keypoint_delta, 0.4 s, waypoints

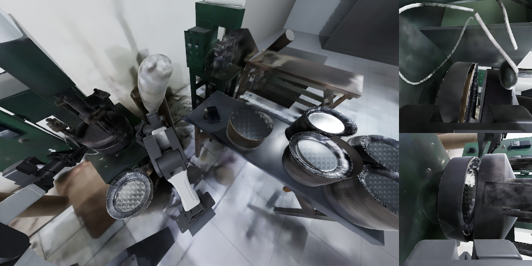R -387 542 419, -96 27 3, -27 -96 3, 0. L -627 549 273, 4 26 96, 5 -96 26, 19. Camera 674, 0 82 57, 100 0 0

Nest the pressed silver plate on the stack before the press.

R500500501499499498499498498 L511502508506500500506500500
